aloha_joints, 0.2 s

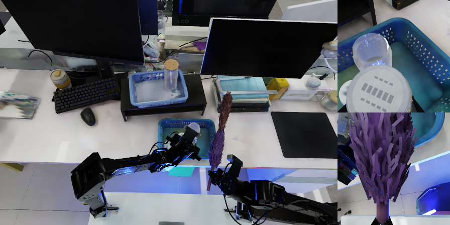R joints 79 34 42 -58 28 91, 121 -149 154, 56 44 -70, -22 -74 -64, 3. L joints -62 96 61 -4 -24 -16, 271 -72 114, 66 -44 -60, -56 -83 -1, 53. Camera -88 29 953, 52 0 -85, 2 -100 2
[-1.086, 1.680, 1.060, -0.062, -0.416, -0.287, 0.61, 1.374, 0.590, 0.735, -1.018, 0.488, 1.594, 0.04]

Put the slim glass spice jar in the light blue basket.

[-1.040, 1.650, 1.145, -0.140, -0.291, -0.179, 0.14, 1.374, 0.590, 0.735, -1.018, 0.488, 1.594, 0.00]
